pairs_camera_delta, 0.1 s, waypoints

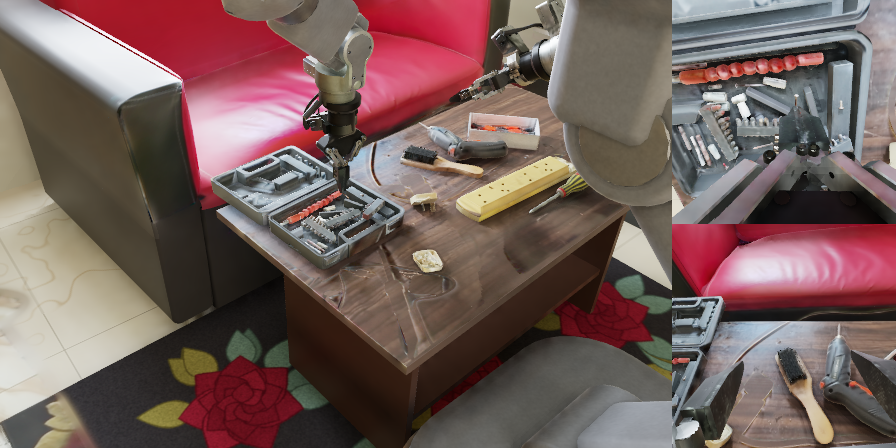R 249 -255 1210, -60 14 79, 67 -45 59, 88. L 10 -66 1188, 1 80 60, 82 -34 45, 1. Camera 705, 0 -80 -59

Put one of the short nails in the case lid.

L: position x=-18 y=-5 z=+4 rotation rx=+0.1 ry=-0.1 rz=+0.2 grip=-1
